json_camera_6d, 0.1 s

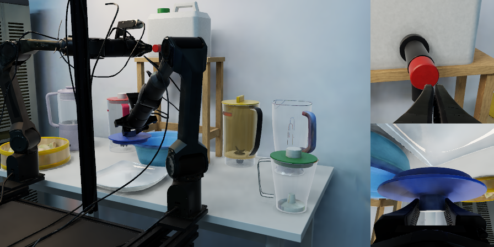R -190 25 1301, -38 48 79, -87 9 -48, 38. L -129 -263 1317, 66 -15 74, 75 11 -65, 0. Camera 421, -1 -98 -18
{"right": {"position": [-0.190, 0.025, 1.301], "rotation": [0.299, 0.873, -0.386, -0.874, 0.088, -0.478], "gripper": 0.038}, "left": {"position": [-0.129, -0.263, 1.317], "rotation": [-0.011, -0.983, -0.184, 0.750, 0.114, -0.651], "gripper": 0.000}}

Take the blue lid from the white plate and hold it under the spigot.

{"right": {"position": [-0.171, -0.007, 1.322], "rotation": [0.269, 0.885, -0.380, -0.896, 0.085, -0.436], "gripper": 0.000}, "left": {"position": [-0.129, -0.262, 1.317], "rotation": [-0.012, -0.983, -0.184, 0.750, 0.113, -0.651], "gripper": 0.000}}
